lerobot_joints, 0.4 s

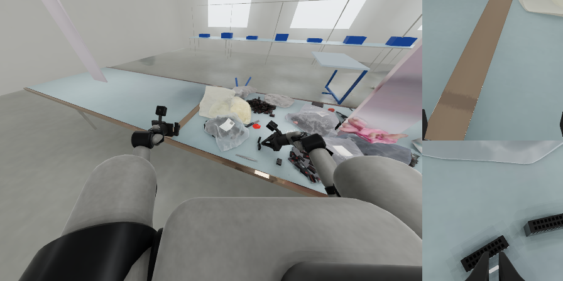R joints 11 39 13 -127 -3 45 -65, 523 -239 45, 46 54 -71, 76 -65 0, 6. L joints 11 23 17 -133 19 55 -15, 580 281 126, 88 -15 -44, -17 -99 0, 89. Torso joints 560. Base. Camera 62 58 534, 70 0 -71, 0 -100 0
{"right_j1.pos": 10.6, "right_j2.pos": 38.5, "right_j3.pos": 13.2, "right_j4.pos": -127.2, "right_j5.pos": -3.3, "right_j6.pos": 45.2, "right_j7.pos": -65.2, "right_grip.pos": 7, "left_j1.pos": 10.5, "left_j2.pos": 23.5, "left_j3.pos": 17.4, "left_j4.pos": -133.4, "left_j5.pos": 19.2, "left_j6.pos": 55.1, "left_j7.pos": -15.5, "left_grip.pos": 99, "t1.pos": 560.0, "forward.pos": 0.0, "left.pos": 0.0, "turn_left.pos": 0.0}

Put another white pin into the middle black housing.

{"right_j1.pos": 11.0, "right_j2.pos": 38.5, "right_j3.pos": 12.5, "right_j4.pos": -127.2, "right_j5.pos": -3.3, "right_j6.pos": 45.0, "right_j7.pos": -64.6, "right_grip.pos": 0, "left_j1.pos": 10.5, "left_j2.pos": 23.5, "left_j3.pos": 17.4, "left_j4.pos": -133.4, "left_j5.pos": 19.2, "left_j6.pos": 55.1, "left_j7.pos": -15.5, "left_grip.pos": 99, "t1.pos": 560.0, "forward.pos": 0.0, "left.pos": 0.0, "turn_left.pos": 0.0}
